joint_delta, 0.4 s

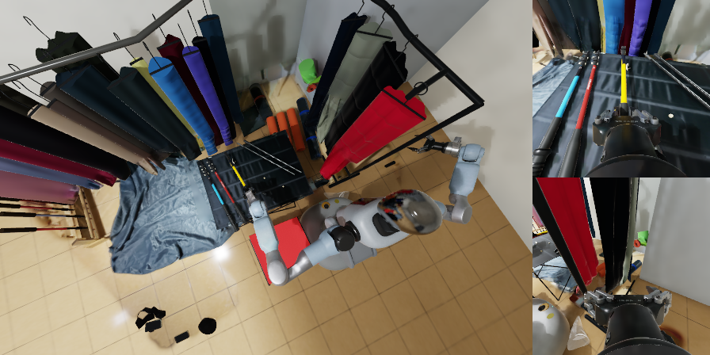R joints -112 40 107 92 30 -25 -80, 294 -580 212, 71 39 -59, 48 -88 0, 104. L joints 122 -6 -78 -100 -96 31 -15, 498 543 71, 64 8 -76, 12 -99 0, 25. Camera 219 509 1412, 21 -9 -97, -42 -91 0

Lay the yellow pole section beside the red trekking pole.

L509489504528529488541475
